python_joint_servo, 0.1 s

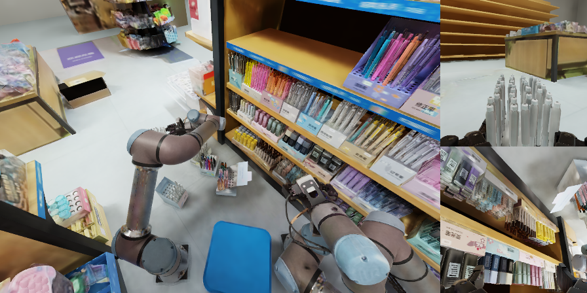R joints 127 -164 136 -113 -128 24, 150 -230 423, 86 -12 -50, 11 99 -5, 88. L joints 66 -45 68 -50 -28 25, 694 403 178, -3 98 -22, 100 3 0, 67. Camera -129 68 966, 65 -4 -76, -9 -100 -3
right.servo_j([2.218, -2.859, 2.374, -1.968, -2.232, 0.427])
right.gripper.move(0.088)
left.servo_j([1.153, -0.784, 1.184, -0.867, -0.485, 0.433])
left.gripper.move(0.067)

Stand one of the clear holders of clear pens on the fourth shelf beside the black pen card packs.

left.servo_j([1.094, -1.029, 1.409, -1.058, -0.344, 0.661])
left.gripper.move(0.028)
